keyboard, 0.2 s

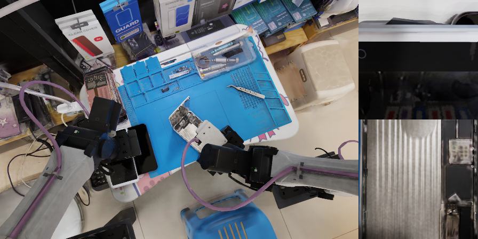R 92 728 39, -32 90 30, 67 0 74, 76. L -173 692 24, 0 100 -1, 96 1 26, 90. Camera 745, 0 99 16, 100 0 0

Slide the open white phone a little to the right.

R> d1 x11
